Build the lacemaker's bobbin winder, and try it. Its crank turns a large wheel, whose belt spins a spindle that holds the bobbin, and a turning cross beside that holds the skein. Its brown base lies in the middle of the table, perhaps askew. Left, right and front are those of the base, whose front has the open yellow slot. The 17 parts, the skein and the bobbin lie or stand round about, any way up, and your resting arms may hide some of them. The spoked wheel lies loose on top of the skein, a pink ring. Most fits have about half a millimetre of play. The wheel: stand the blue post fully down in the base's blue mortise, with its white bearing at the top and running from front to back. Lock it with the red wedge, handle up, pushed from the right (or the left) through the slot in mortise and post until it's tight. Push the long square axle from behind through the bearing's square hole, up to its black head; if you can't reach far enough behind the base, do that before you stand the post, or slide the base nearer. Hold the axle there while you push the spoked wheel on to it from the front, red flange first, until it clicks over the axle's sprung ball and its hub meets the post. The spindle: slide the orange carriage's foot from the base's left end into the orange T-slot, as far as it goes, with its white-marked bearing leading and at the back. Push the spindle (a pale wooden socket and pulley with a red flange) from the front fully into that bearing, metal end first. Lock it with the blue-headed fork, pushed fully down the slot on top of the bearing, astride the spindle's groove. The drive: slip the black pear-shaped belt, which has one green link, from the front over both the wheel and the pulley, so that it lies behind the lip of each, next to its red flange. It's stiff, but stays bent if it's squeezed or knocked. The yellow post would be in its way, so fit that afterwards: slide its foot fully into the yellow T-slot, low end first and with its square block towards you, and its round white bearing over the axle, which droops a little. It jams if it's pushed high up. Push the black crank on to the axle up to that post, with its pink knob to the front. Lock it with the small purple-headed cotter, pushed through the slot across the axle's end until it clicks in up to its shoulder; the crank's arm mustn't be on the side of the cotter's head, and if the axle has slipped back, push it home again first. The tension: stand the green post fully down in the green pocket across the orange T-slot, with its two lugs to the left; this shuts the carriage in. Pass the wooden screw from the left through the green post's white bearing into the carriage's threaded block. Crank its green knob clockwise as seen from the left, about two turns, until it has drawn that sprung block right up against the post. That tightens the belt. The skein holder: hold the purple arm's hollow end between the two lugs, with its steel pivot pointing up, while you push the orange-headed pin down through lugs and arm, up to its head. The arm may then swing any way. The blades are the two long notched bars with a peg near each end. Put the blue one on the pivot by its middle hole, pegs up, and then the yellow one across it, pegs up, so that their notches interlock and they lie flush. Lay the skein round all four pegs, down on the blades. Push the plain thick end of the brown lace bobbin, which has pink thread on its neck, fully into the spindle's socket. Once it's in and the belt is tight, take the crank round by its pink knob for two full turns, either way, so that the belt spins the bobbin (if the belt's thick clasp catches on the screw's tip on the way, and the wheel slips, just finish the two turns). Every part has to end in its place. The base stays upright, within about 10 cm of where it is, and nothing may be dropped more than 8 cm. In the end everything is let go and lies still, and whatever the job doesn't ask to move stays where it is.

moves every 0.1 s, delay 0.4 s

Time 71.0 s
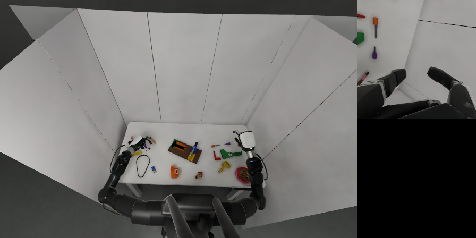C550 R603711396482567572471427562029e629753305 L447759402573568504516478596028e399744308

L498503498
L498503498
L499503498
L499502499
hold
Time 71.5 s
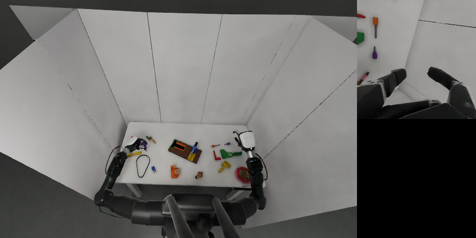C550 R603711396482567572471427562029e629753305 L441759400571570506513478597028e396742304

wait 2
R498508500498500500511
R496515500495500500511
R494532498488501501507
R493545497482502502500
R491555497478503502500
R491560497476503502500
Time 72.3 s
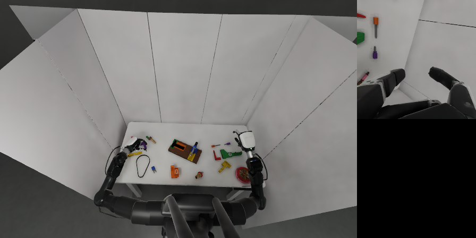C550 R603712397482568571471427563034e629753304 L441759400571570506513479597028e396742304

R488562497476502503500
R488561497476502503500e481515507
R489562497476503503500e478517510
R487560498476503504500
R487560498476502504500
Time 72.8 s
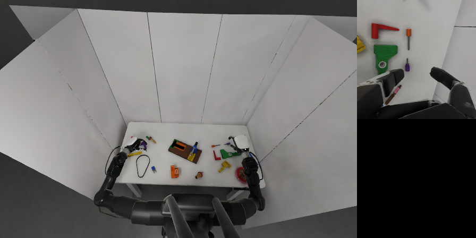C550 R600735396482587546478451584036e627755304 L441759400571570506513479597028e396742304

R488560498476502503500
R490557498479502502500
R490553498482502502500
R492544498488502502500
R494536497493501502500
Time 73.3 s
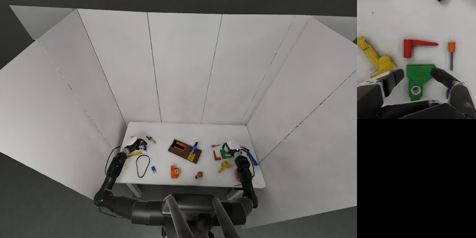C550 R596765394478597508484488598036e620760307 L441759400571570506513479597028e396742304

R497524498
R498517497
R498508498e493506497
R498504499e494505499
R498502499
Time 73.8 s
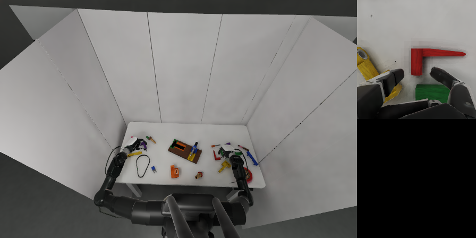C550 R594786393475596488488509599036e616763309 L441759400571570506513479597028e396742304

hold
hold
hold
hold
R500503499
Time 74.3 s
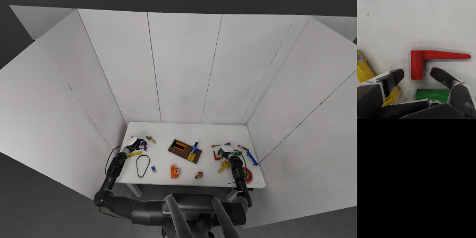C550 R593789393474596487487510599036e614765308 L441759400571570506513479597028e396742304

R500505499
R500508499
R499508500
R499508500
R499506500
R499505500
R499506500
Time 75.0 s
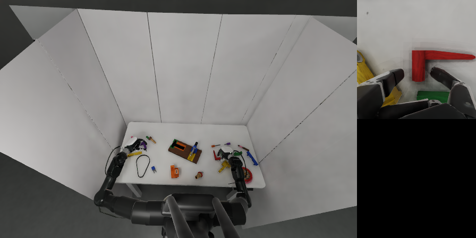C550 R593791392475596487487510599036e613766308 L441759400571570506513479597028e396742304

R499504500
R499502500
hold
hold
R499501501501500500492
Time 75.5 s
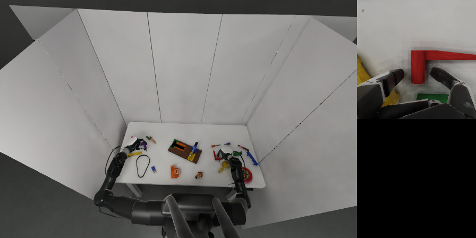C550 R593794392474596487488510599036e612767307 L441759400571570506513479597028e396742304

R500502501500500500492
R500503500500500500487
R500503500500500500489
R500502500500500500477
R500501500500500500481
